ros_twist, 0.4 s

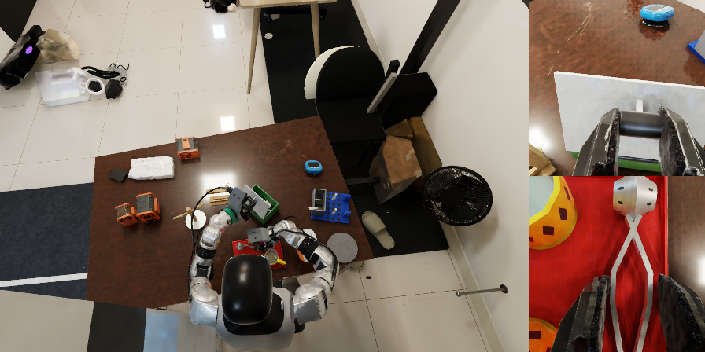R 243 8 20, -11 67 -73, 99 14 -2, 32. L 372 18 152, 64 -65 -41, -71 -71 0, 28. Camera -32 -31 1135, 46 0 -89, -3 -100 -1

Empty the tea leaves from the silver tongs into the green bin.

right_twist: {linear: {x: 0.000, y: 0.000, z: 0.000}, angular: {x: 0.00, y: 0.00, z: 0.00}}
right_gripper: {position: 0.023}
left_twist: {linear: {x: 0.000, y: 0.000, z: 0.000}, angular: {x: 0.00, y: 0.00, z: 0.00}}
left_gripper: {position: 0.022}
